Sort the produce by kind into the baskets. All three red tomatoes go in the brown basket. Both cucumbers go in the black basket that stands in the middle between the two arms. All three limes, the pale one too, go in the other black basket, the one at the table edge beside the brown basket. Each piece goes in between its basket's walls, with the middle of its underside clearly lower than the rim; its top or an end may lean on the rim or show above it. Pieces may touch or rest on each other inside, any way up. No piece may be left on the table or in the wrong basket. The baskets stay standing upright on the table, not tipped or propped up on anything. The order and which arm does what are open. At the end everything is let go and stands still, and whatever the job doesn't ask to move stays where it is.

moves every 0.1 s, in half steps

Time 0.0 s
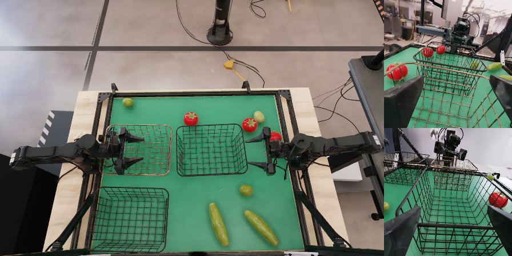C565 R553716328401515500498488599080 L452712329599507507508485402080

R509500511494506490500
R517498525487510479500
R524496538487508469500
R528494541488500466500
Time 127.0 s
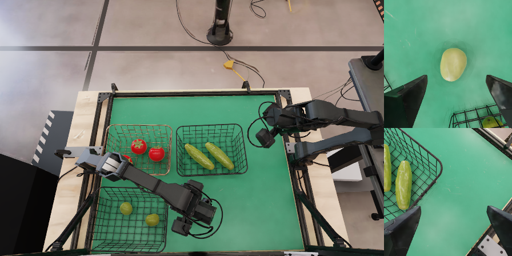C565 R569699347469589534572499569079 L498735275511599499468502405071

L506506500500506500500
L504506500
L502502499
hold
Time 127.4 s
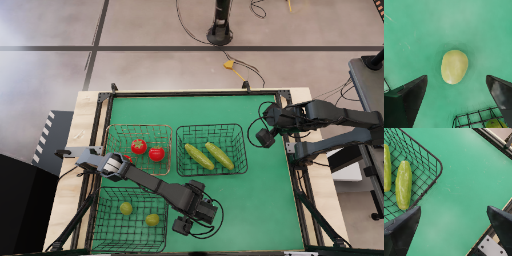C565 R569699347469589534572499569079 L499736275511599499466503406071

hold
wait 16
L501526502500504500500
L504552505500508500500
L506558504501508502500
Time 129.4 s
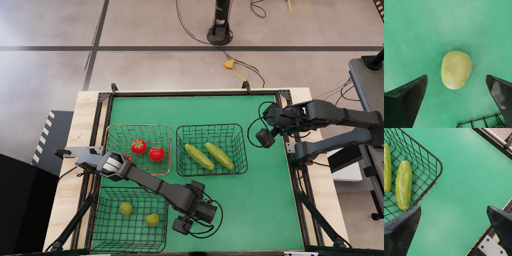C565 R569699347469589534572499569079 L499742276511599498463503407071

L506544500500508500500
L504532498
L504528500
L504520500
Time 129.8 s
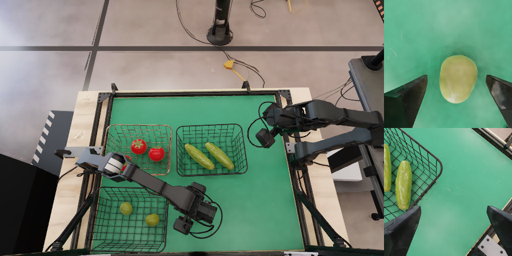C565 R569699347469589534572499569079 L500749276511599498461502408071

L502516499
L500508500500500500460
L500502500500500500460
L500500500500500500465
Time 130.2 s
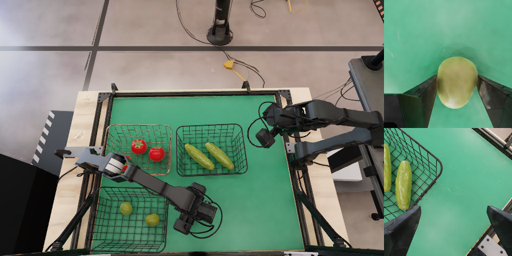C565 R569699347469589534572499569079 L500750276511599498461502408045

L502500499500500500479
L500500500500500500479
L500500500500500500479
L496482502
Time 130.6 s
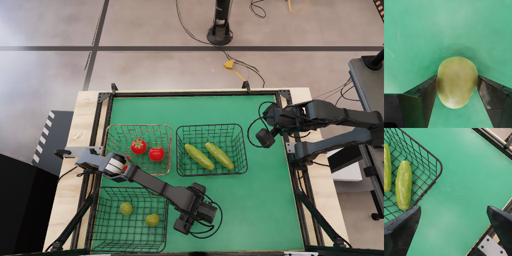C565 R569699347469589534572499569079 L500750276511599498461502408045

L496460500
L489436500
L484422498500502500490
L474412494499508498490
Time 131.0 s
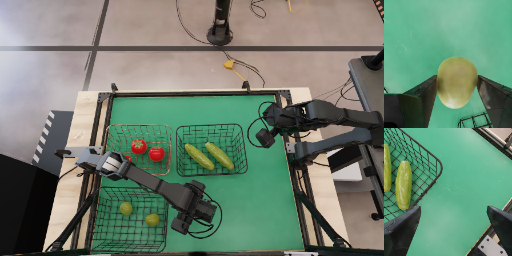C565 R569699347469589534572499569079 L498737276510599498460502408045

L464406491499512498490
L459416489500512496490
L456430488501512497490
L474462494499508498490
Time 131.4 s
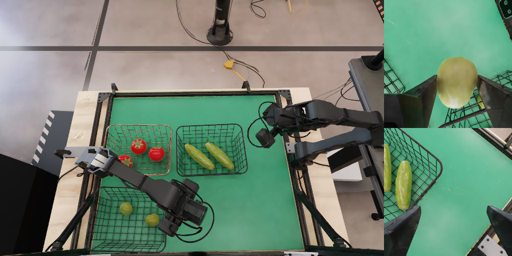C565 R569699347469589534572499569079 L490722273512599496453502412045

L491488499
hold
hold
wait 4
L477482497499506498490
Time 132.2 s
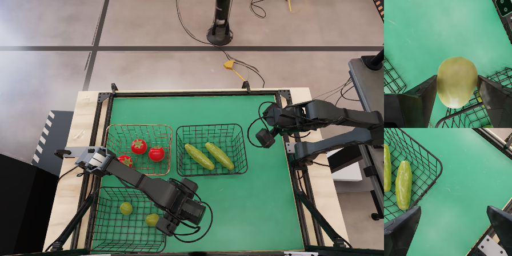C565 R569699347469589534572499569079 L489720273512599496452503412045

L454466493499512498490
L438466487499516498490
L436474486498516496490
L433492484499514498490
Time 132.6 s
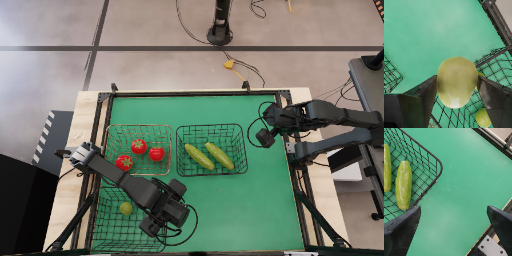C565 R569699347469589534572499569079 L478714271514599494443503418045

L433504484499516498490
L436516486499514498490
L437524485502514499490
L439528484502514499490
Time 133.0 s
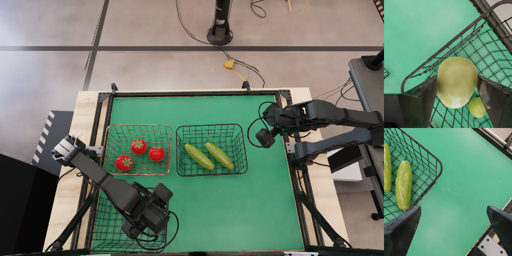C565 R569699347469589534572499569079 L464717268513599492435503424045

L439530484502512499490
L442534485502512499490
L442538485502512499490
L444540486502510499490
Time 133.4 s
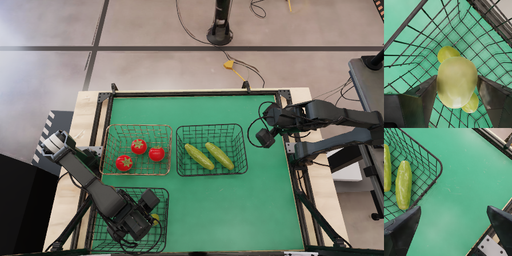C565 R569699347469589534572499569079 L452724265513599492428504430045

L447544487502510499490
L452548489503510501490
L458552492501508502490
L470554495500506500490
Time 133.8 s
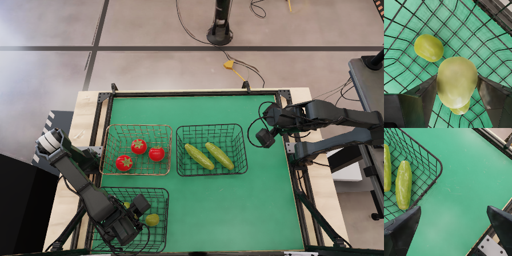C565 R569699347469589534572499569079 L443734264512599493424505435045

L480550498
L488540498
L496532500
L500528500
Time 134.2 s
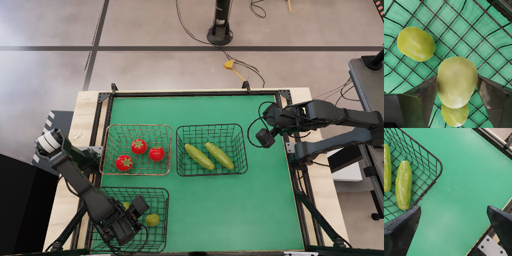C565 R569699347469589534572499569079 L441742264513599492424505436045

L500524500
L500520500
L502516499
L500512500
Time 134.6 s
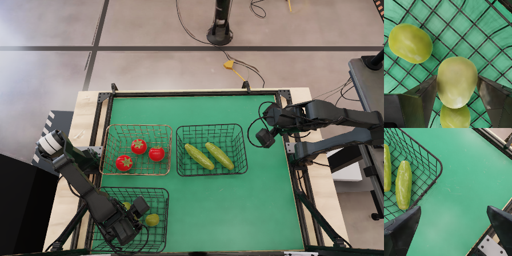C565 R569699347469589534572499569079 L441745264513599492424505436045

L501510502
L501510502
L502510499
L500508500
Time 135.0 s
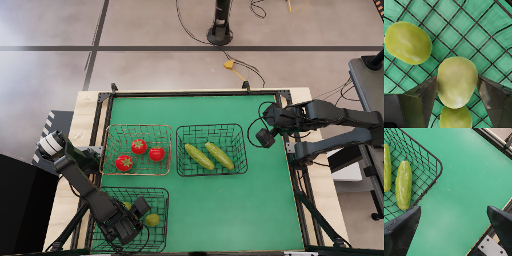C565 R569699347469589534572499569079 L441747264513599492424505435045

L500506500500502500516
L500506500500502500516
L500504500500500500513
hold
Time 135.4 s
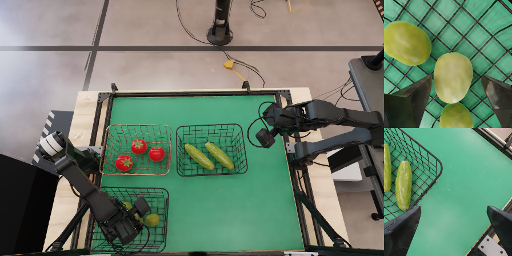C565 R569699347469589534572499569079 L441748264513599492424505436059

hold
hold
hold
hold
L498472501
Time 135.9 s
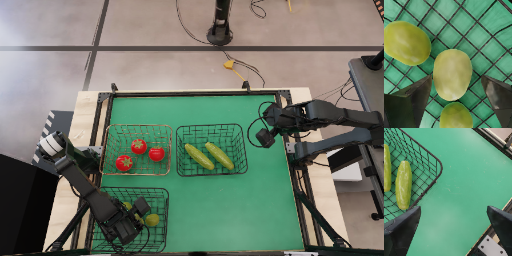C565 R569699347469589534572499569079 L441748264513599492424505436059

L496442500
L496410495500500500513
L495396498500500500513
L497386499499500498516
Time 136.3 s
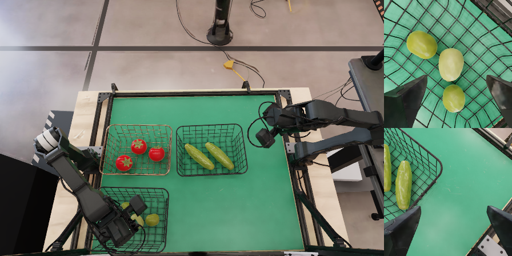C565 R569699347469589534572499569079 L440730263513599493423505436073

L500386504500500500509
L500400506500500500505
L501416508
L502454506
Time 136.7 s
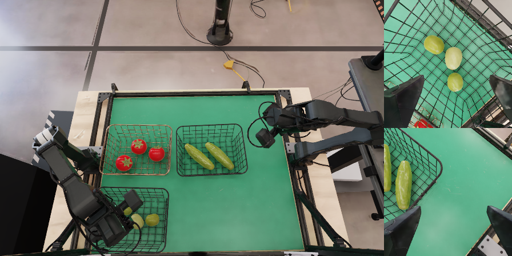C565 R569699347469589534572499569079 L441712264513599493424505436079

L500484500
hold
hold
hold
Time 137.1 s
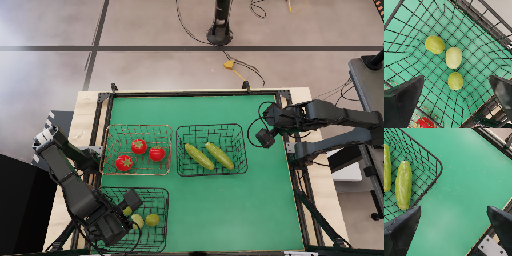C565 R569699347469589534572499569079 L441711264513599493424505436079

hold
hold
hold
hold
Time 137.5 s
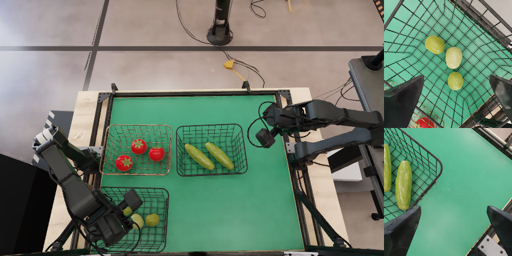C565 R569699347469589534572499569079 L441711264513599493424505436079

hold
hold
hold
hold
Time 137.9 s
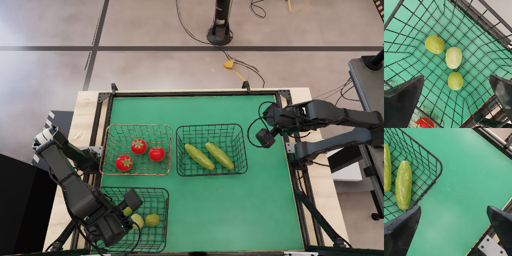C565 R569699347469589534572499569079 L441711264513599493424505436079

hold
hold
hold
